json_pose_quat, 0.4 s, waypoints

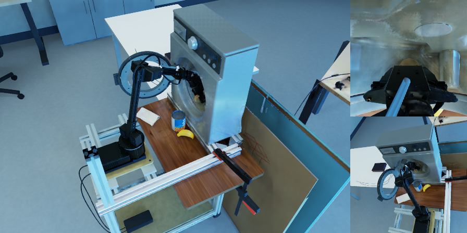R 371 127 130, 40 1 -91, 4 -100 1, 37. Camera -124 -689 934, 29 65 -70, 91 -42 -1
{"arm": {"position": [0.371, 0.127, 0.130], "rotation": [0.001, 0.978, 0.022, 0.207], "gripper": 0.037}}

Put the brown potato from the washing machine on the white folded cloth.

{"arm": {"position": [0.359, 0.126, 0.164], "rotation": [-0.006, 0.977, 0.023, 0.212], "gripper": 0.000}}
